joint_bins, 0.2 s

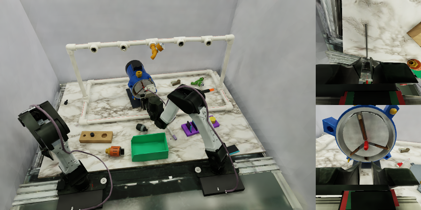R joints 42 127 54 73 30 -2, 447 -13 102, 98 21 1, 21 -98 2, 29. L joints 39 85 50 -55 1 16, 146 440 57, 0 0 -100, 41 -91 1, 25. Camera -425 22 886, 71 -9 -70, -12 -99 0

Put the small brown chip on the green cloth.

127 128 129 127 127 129 82 127 129 126 131 128 128 70
